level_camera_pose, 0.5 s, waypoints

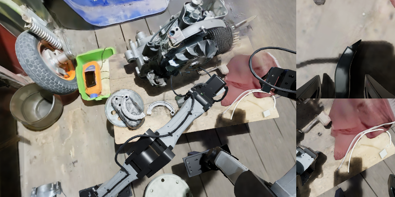R 391 450 166, 15 89 42, 95 0 -32, 98. L 251 727 219, 34 88 34, 54 12 -83, 50. Camera 750, 0 96 27, 100 0 0
R598613292515589542595500468098 L563682305534588534554512417050

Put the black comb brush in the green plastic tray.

L563683305534588534554512417050
